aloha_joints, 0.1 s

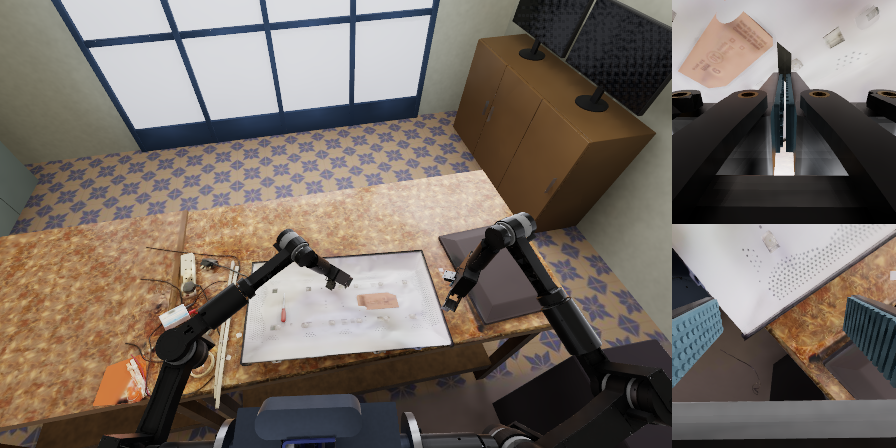R joints 21 29 -85 102 105 -34, 429 -400 220, 5 7 -100, 87 -50 1, 78. L joints -8 101 -39 83 -69 -13, 547 -83 136, 27 -35 -90, 61 78 -12, 1. Camera -41 -50 1195, 63 0 -78, -3 -100 -2
[-0.143, 1.766, -0.674, 1.446, -1.203, -0.225, 0.02, 0.373, 0.502, -1.478, 1.774, 1.834, -0.598, 0.93]

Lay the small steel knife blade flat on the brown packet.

[-0.094, 1.865, -0.623, 1.463, -1.105, -0.095, 0.00, 0.373, 0.502, -1.478, 1.774, 1.834, -0.598, 0.95]
